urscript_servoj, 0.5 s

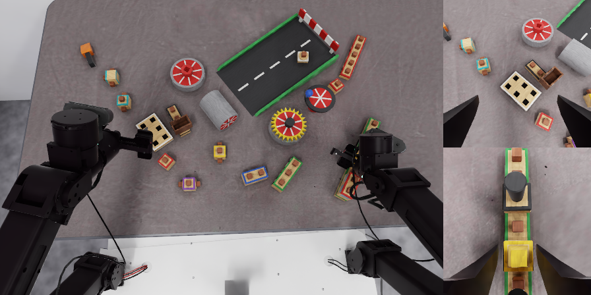R joints 2 69 28 -23 17 30, 250 -345 30, 41 -28 -87, -54 -84 2, 43. L joints -15 62 55 -38 -1 0, 308 230 190, 67 -16 -72, -23 -97 0, 91. Camera 76 32 765, 30 -1 -95, -5 -100 0
servoj([0.0372, 1.1995, 0.4866, -0.4049, 0.2978, 0.5236]) # right
rq_move(134) # right
servoj([-0.2542, 1.0850, 0.9535, -0.6610, -0.0224, -0.0059]) # left
rq_move(3) # left

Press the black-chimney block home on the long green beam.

servoj([0.0626, 1.1444, 0.6565, -0.6955, 0.2939, 0.5474]) # right
rq_move(107) # right
rq_move(0) # left
